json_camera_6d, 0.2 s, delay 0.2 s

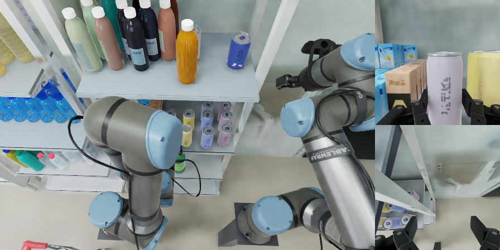R 358 -128 740, 0 5 100, 100 6 0, 88. L -89 54 1040, 3 -85 52, 100 3 -1, 58. Camera 983, 1 -53 -85
{"right": {"position": [0.358, -0.128, 0.740], "rotation": [0.061, -0.997, 0.047, 0.998, 0.060, -0.004], "gripper": 0.088}, "left": {"position": [-0.089, 0.054, 1.040], "rotation": [0.007, -0.522, -0.853, 0.999, 0.031, -0.011], "gripper": 0.058}}

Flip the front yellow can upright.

{"right": {"position": [0.358, -0.128, 0.740], "rotation": [0.061, -0.997, 0.047, 0.998, 0.060, -0.004], "gripper": 0.088}, "left": {"position": [-0.084, 0.095, 1.007], "rotation": [0.422, -0.467, -0.777, 0.906, 0.249, 0.342], "gripper": 0.068}}
